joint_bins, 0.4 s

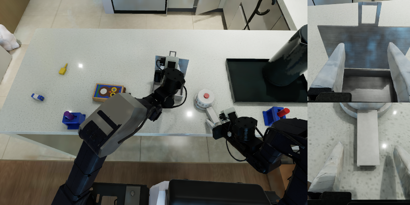R joints 26 120 -11 -76 -5 1, 328 -169 18, 74 32 -59, 39 -92 0, 58. L joints -40 131 -78 -39 34 -7, 493 28 141, 96 -10 -28, -11 -99 0, 47. Camera 72 74 691, 43 2 -90, 4 -100 0

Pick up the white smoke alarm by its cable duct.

128 130 125 129 128 128 40 127 125 133 126 129 128 124
